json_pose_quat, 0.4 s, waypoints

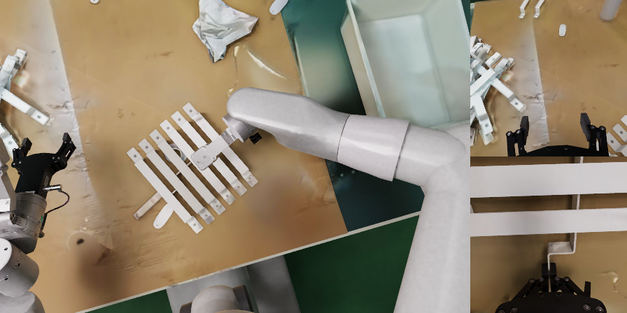R 401 -173 27, 2 -4 -100, 90 44 0, 2. L 458 231 203, 80 -11 -60, -13 -99 0, 71. Camera 300 -80 874, 5 -6 -100, -27 -96 4
{"right": {"position": [0.401, -0.173, 0.027], "rotation": [0.020, 0.531, 0.847, -0.010], "gripper": 0.002}, "left": {"position": [0.458, 0.231, 0.203], "rotation": [0.031, 0.891, -0.058, 0.449], "gripper": 0.071}}

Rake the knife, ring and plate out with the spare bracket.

{"right": {"position": [0.428, -0.232, 0.028], "rotation": [0.013, 0.538, 0.843, -0.007], "gripper": 0.000}}
